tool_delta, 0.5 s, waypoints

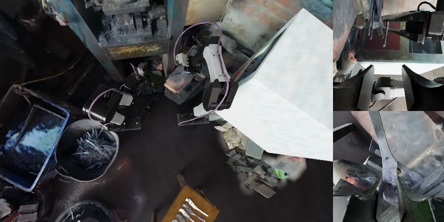R 191 747 374, -29 96 -2, -5 1 100, 22. L 17 739 312, 86 5 51, 3 -100 4, 45. Camera 1335, 5 98 17, 100 -5 0

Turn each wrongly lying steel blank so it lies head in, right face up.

R515497493500508498478 L506499504500503499501
